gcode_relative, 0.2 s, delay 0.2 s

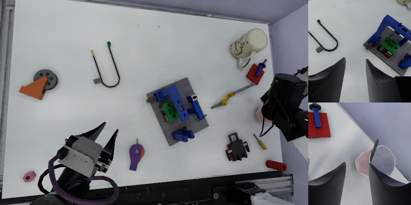R 383 -394 172, 41 -80 -44, -70 -59 41, 36. L 285 204 249, 85 -48 -20, -45 -87 19, 32. Camera 297 199 700, 12 -23 -97, -2 -97 23

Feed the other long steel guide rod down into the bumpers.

T1 G91 G1 X-2.4 Y-4.8 Z-0.3 A-0.5 B-0.1 C-0.7 S36.7
T2 G91 G1 X0.0 Y0.0 Z0.0 A0.0 B0.0 C0.0 S32.8
